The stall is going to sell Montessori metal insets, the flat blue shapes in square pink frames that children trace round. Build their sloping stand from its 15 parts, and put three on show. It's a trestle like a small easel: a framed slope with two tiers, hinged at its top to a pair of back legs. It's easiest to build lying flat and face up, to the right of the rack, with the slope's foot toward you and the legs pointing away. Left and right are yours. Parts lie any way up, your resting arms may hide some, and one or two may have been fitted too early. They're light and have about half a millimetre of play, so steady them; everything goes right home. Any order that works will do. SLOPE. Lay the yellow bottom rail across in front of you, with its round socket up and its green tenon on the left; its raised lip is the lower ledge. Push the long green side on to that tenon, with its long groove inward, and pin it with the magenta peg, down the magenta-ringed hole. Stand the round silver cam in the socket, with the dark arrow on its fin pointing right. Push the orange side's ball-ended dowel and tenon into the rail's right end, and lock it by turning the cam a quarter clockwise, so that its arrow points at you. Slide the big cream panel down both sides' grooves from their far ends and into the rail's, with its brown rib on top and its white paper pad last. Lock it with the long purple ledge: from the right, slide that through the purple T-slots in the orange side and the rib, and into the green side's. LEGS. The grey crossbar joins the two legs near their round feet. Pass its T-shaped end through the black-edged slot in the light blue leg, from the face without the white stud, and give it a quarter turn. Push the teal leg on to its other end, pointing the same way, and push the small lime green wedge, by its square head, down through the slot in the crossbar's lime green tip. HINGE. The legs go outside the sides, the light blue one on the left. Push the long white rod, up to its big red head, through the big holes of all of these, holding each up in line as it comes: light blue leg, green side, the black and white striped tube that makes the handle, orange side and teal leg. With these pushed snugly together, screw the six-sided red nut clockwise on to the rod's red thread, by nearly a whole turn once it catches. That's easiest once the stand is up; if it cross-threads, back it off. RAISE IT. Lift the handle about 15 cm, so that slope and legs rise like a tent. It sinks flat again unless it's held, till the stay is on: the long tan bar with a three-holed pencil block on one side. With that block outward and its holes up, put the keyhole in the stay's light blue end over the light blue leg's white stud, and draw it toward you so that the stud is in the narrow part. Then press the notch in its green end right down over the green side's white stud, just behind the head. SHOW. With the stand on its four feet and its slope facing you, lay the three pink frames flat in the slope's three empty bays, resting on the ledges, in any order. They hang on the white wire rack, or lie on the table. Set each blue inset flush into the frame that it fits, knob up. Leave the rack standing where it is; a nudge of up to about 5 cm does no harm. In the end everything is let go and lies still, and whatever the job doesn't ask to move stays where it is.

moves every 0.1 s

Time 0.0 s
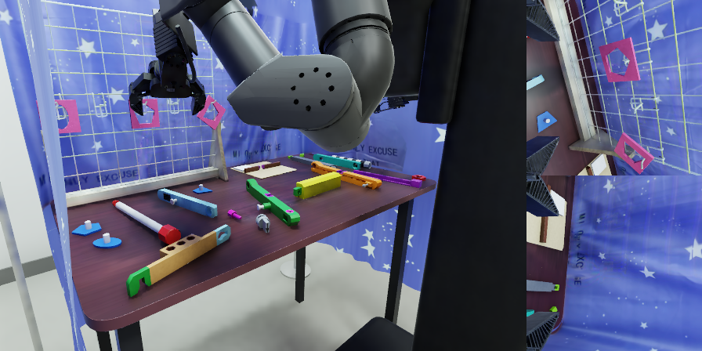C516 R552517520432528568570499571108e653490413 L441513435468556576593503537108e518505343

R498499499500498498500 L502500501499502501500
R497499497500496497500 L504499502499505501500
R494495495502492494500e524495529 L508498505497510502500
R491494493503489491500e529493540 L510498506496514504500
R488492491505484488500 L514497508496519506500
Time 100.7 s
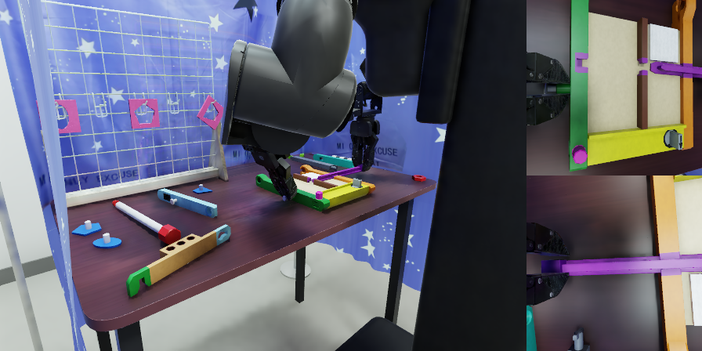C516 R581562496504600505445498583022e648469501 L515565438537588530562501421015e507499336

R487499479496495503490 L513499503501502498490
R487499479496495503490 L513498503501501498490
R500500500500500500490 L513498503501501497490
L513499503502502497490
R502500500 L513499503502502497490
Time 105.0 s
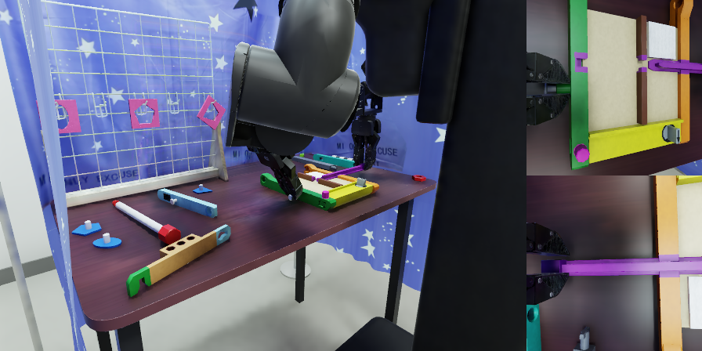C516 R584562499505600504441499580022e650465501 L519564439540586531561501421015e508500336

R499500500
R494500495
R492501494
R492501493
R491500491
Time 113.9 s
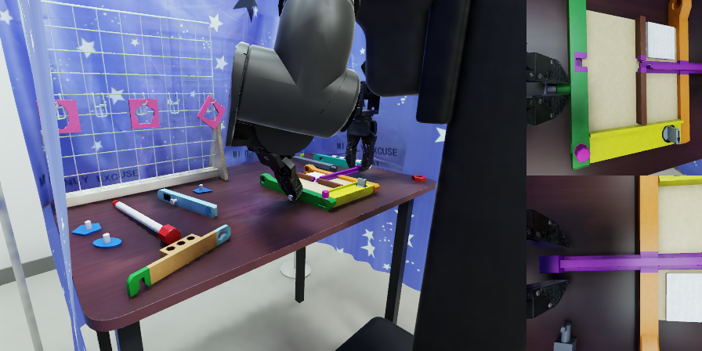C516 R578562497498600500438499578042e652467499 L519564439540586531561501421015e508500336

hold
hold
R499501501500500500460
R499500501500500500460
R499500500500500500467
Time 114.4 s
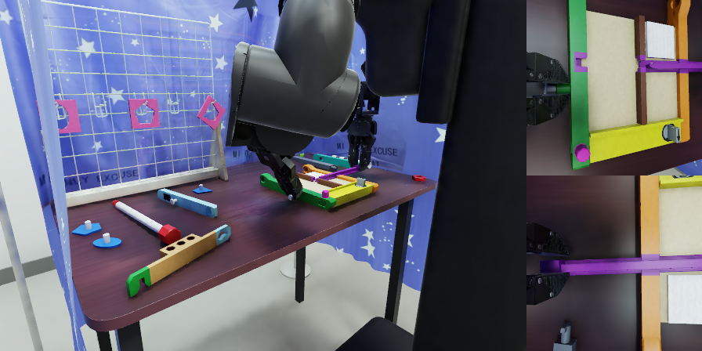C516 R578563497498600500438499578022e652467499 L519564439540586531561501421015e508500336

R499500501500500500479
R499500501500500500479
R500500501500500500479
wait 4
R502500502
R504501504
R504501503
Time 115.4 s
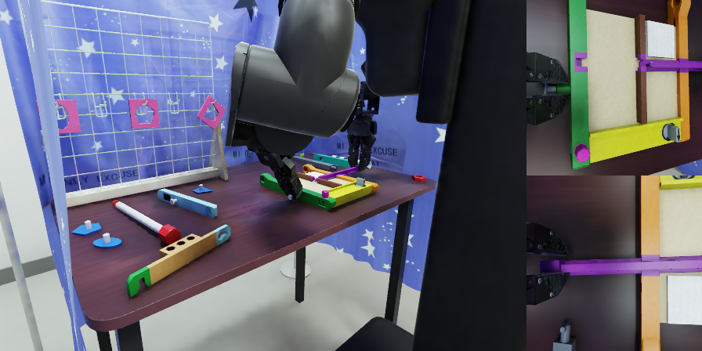C516 R578563497497600499437499578022e652467499 L519564439540586531561501421015e508500336

R504500503
R503500503
R503501503
R503501503
R503500503
R503500503
R502500502
R502500502
R502500502
R502500502
R502500502
R501500502
R501500502
R501500502
R501500502
R501500502
R501500502
R505499504501501498490
R509497507502501497490
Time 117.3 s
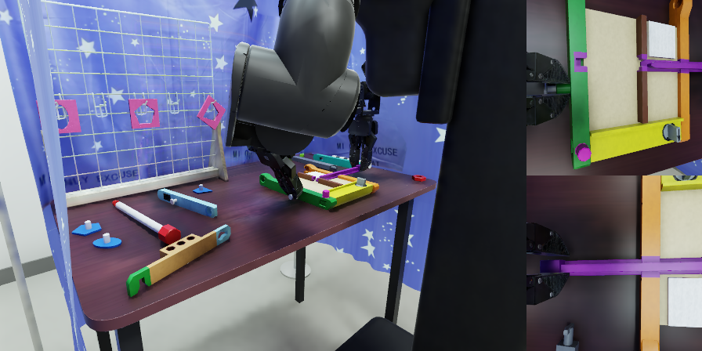C516 R580563498499600499437500578022e653466499 L519564439540586531561501420015e508500336

R506497507502501498490
R503498506
R502499506 L498501499
R501499506 L498501499
R501499506 L497501499
R501499506 L497501499
R501499506 L498501499
R501500506 L497501499
R501500505 L497501499
R501499505 L497501499
R501499506 L497501499
R501499505 L497501499
R501499505 L497501499
R503499507 L497501499
R506499508 L497501499
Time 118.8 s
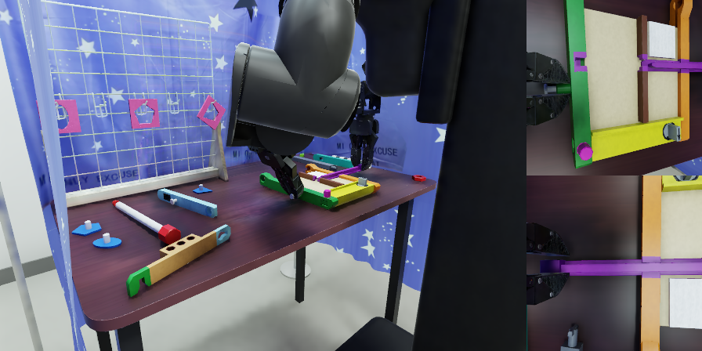C516 R581562498500600499437501578022e653466499 L520564439541586532560501420015e508500336

R503499506 L497501499
R499499503 L496502499
R496499501 L496502499
R494499500 L496502499
R491500493
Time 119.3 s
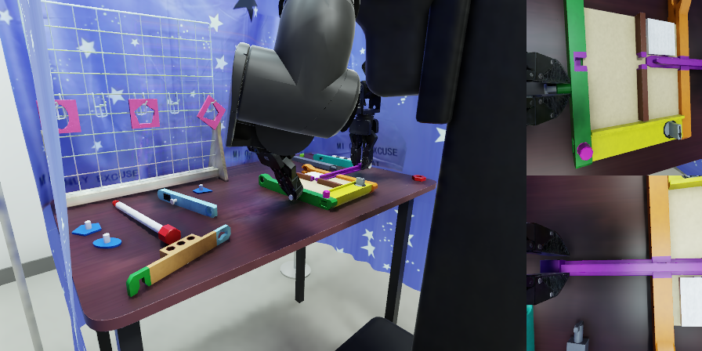C516 R581562500501600502439499579022e652466499 L519564439540586531561500421015e508500336

R491500491
R489500489
R487500487
R487500486
R486500485 L502499501
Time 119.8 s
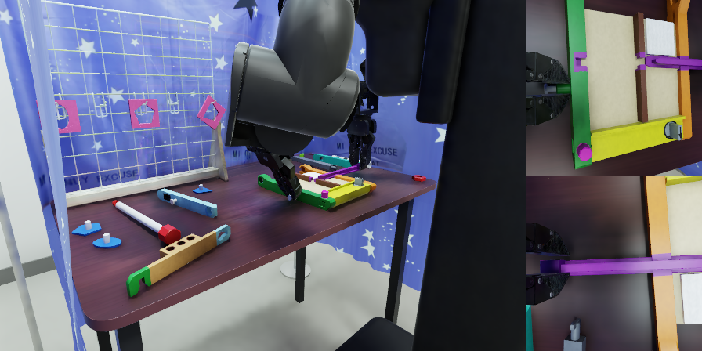C516 R579562499503600504440499580022e649469500 L518565439539587531561501421015e508500336

R485500484498498502490 L502499501
R486500483497498502490 L503499501
R488499483497497502490 L505499501
R488499484496496502490 L505499501
R488499484496496502490 L505499501
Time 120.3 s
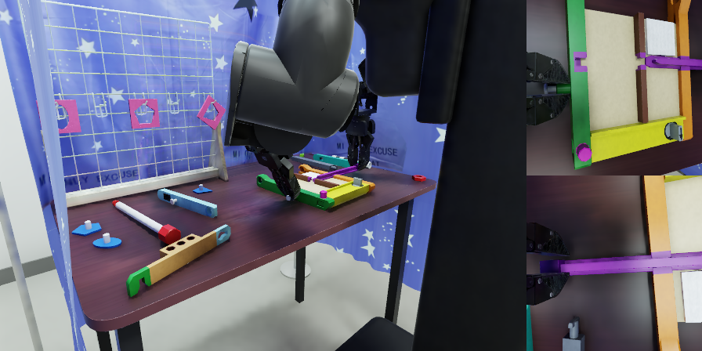C516 R578562499503600504441498581022e648471500 L517565439539587531561501421015e508500336

R489499484496496502490 L505499501
R489499484497496502490 L505499501
R489499484497496502490 L505499501
R490499484496497502490 L505499501
R493499488497498502490 L504499501
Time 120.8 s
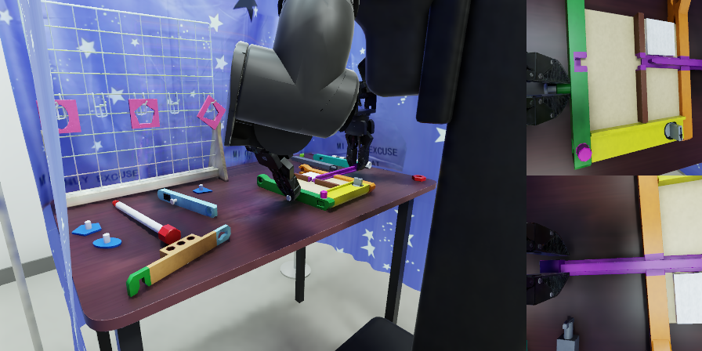C516 R577562498502600503441499580022e647471500 L518565439539587531561501421015e508500336

R493500489498498502490 L504499501
R493499489498497501490 L504499501
R493499489498497501490 L504499501
R494500489497498501490 L504499501
R494500489497498501490 L504499501
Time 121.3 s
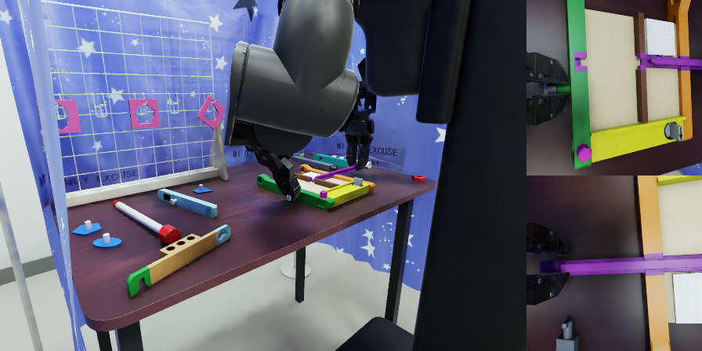C516 R577562498502600503441499580022e647471500 L518565439539587531561501421015e508500336

R494500489498498501490 L504499501
R494500489498497501490 L504499501
R494500489498497501490 L504499501
R494499489497498501490 L504499501
R494500489497498501490 L504499501
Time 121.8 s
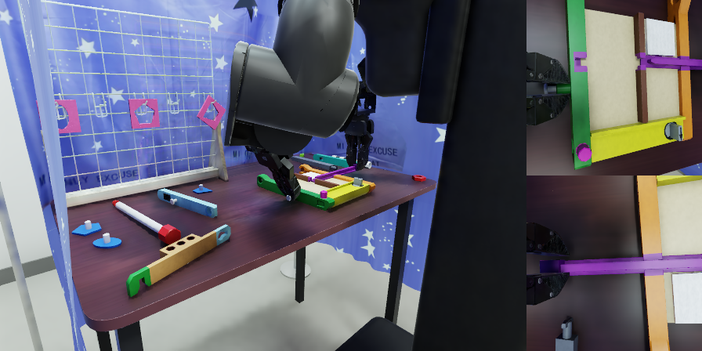C516 R577562498502600503440499580022e647471500 L518565439539587531561501421015e508500336

R495500490498498501490 L504499501
R495500490498498502490 L504499501
R495500490498498501490 L504499501
R495499490498497501490 L504499501
R494499490498498501490 L504499501
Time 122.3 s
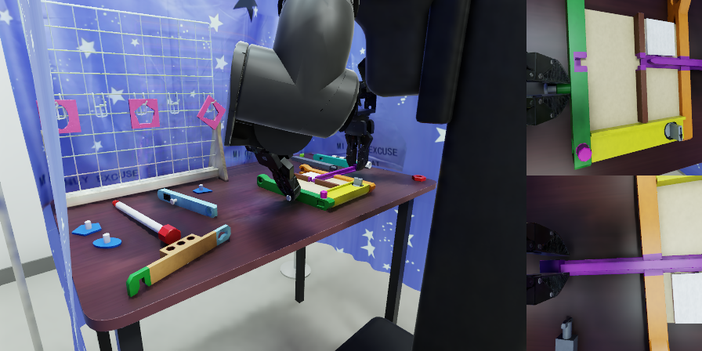C516 R577562497502600503440498580022e647471500 L518565439539587531561501421015e508500336

R495500490498498501490 L504499501
R495500490498498501490 L504499501
R497500495499499501490 L504499501
R500500500500499500490 L504499501
L504499501
L504499501
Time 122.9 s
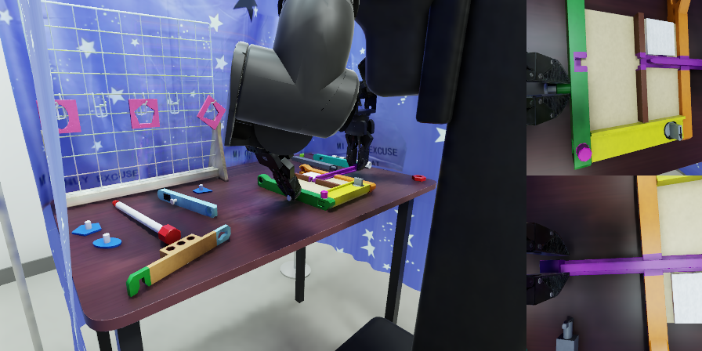C516 R577562498502600504440498580022e647471500 L518565439539587531561501421015e508500336

R498500498 L503499501
R498500498 L503499501
R498500498 L502499500
R498500498
hold
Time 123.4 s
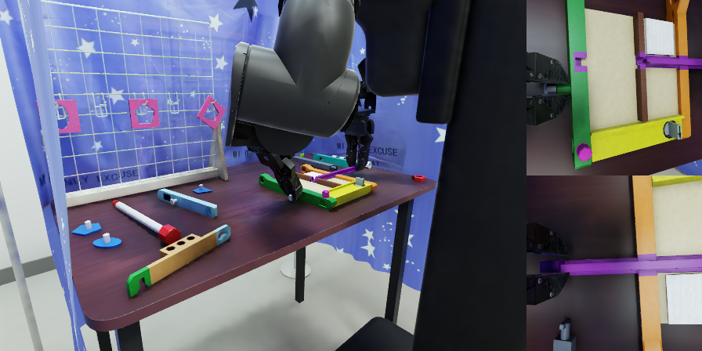C516 R577562497502600503439499580022e647471500 L519564439540586531561501421015e508500336

hold
hold
R500500501500501500522
R500500501500501500522
R500500501500500500519
R502501500500500500509
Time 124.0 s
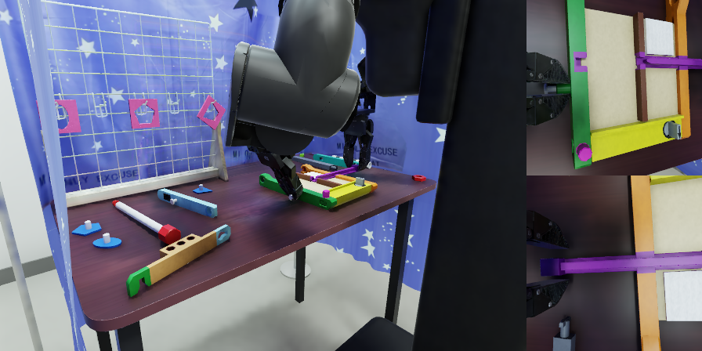C516 R576562497501600503440498580041e647471500 L519564439540586531561501420015e508500336

R502501500
R502501499
hold
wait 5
R502500502498497501500
R504501504495495503500
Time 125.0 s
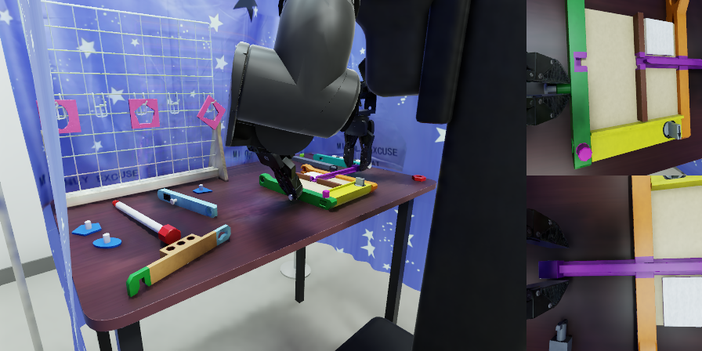C516 R576562497500600500437500578043e648470500 L519564439540586531561501420015e508500336

R504501506498497502500
R503500505
hold
hold
hold
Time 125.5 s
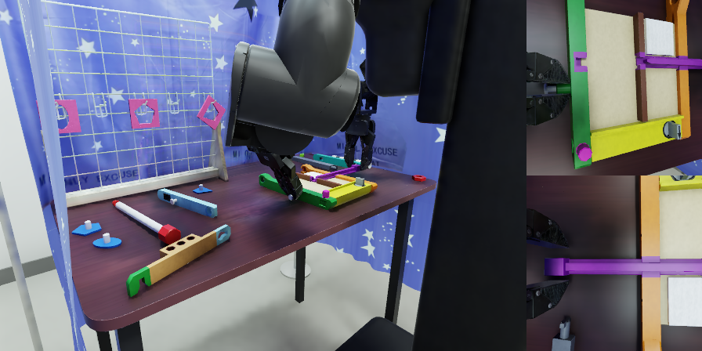C516 R577562498499600500436499577043e651467499 L519564439540586531561501421015e508500336

R500500500500500500460
R500500500500500500460
R500500500500500500467
R500500500500500500480
R500500500500500500480
R500500500500500500480
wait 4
R502500502
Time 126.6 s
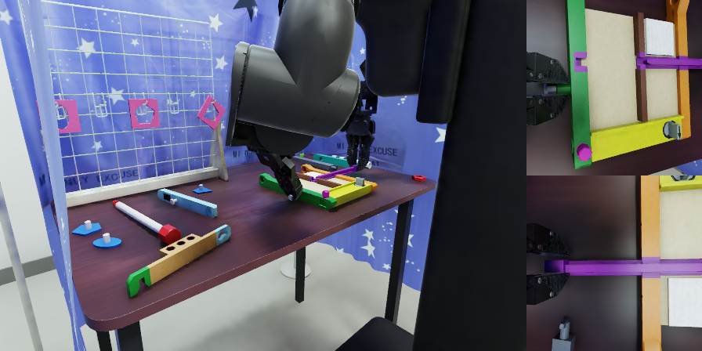C516 R577562498499600500436499577022e651467499 L519564439540586531561501421015e508500336

R505500504
R504500504
R502500503
hold
hold
R500499502500499499490
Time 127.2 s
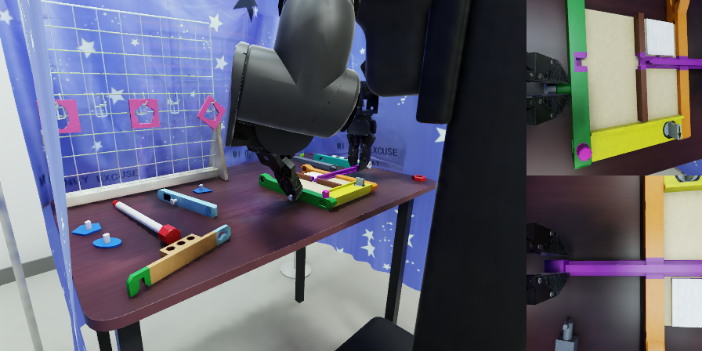C516 R579562499499600500436500576022e652466499 L519564439540586531561501421015e508500336

R501498503501498497490
R500498503
R499500500
hold
hold
